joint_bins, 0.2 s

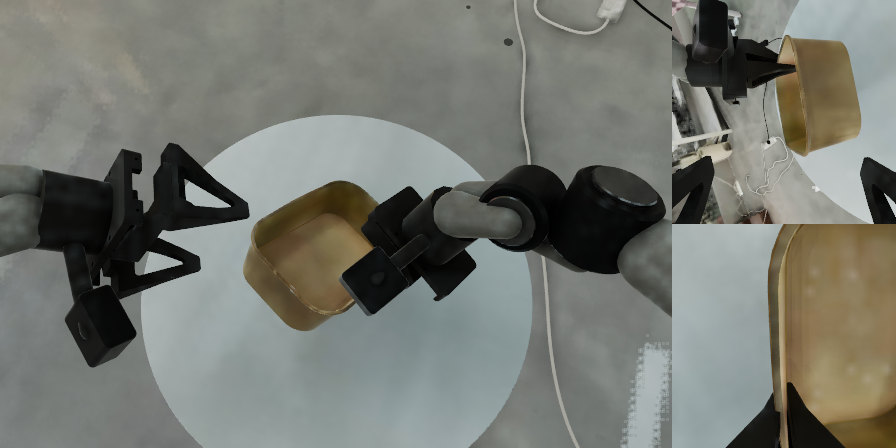R joints -50 47 -60 -97 1 -12 -67, 455 -44 138, -20 50 -84, 77 61 18, 2. L joints -48 64 -46 -102 -17 -56 -34, 461 102 262, 5 -77 -63, -25 60 -76, 89. Torso joints 520. Base. Camera 299 -15 709, 36 2 -93, -1 -100 -3

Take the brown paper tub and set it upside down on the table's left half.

129 141 126 115 149 143 136 3 128 128 128 128 128 128 128 253 128 128 128 128
